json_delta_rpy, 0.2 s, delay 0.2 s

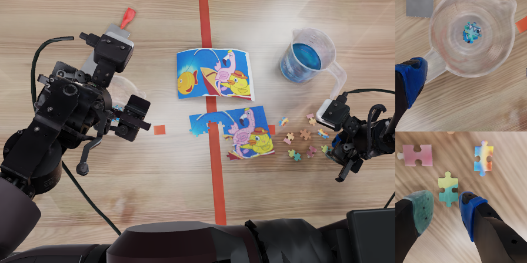R 242 -224 16, 13 18 -98, 80 -59 0, 19. L 289 206 151, 42 -20 -89, -44 -90 0, 74. Camera 2 199 853, 31 -18 -93, -6 -98 17

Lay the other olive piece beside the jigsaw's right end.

{"right": {"position": {"x": 0.2, "y": -0.6, "z": 1.4}, "rotation": {"roll": 0.1, "pitch": -0.1, "yaw": -0.1}, "grip": 0.31}, "left": {"grip": 0.81}}
